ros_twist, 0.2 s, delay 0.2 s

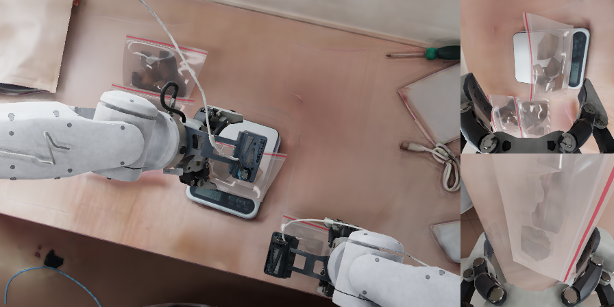R 311 -134 23, 21 10 -97, 98 0 21, 114. L 414 81 145, 31 -48 -82, -93 4 -38, 116. Camera 131 0 1043, 30 8 -95, 25 -97 0

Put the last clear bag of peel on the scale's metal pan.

right_twist: {linear: {x: -0.067, y: 0.003, z: 0.000}, angular: {x: 0.01, y: 0.01, z: 0.00}}
right_gripper: {position: 0.114}
left_twist: {linear: {x: 0.005, y: -0.013, z: -0.110}, angular: {x: 0.23, y: -0.43, z: 0.24}}
left_gripper: {position: 0.118}
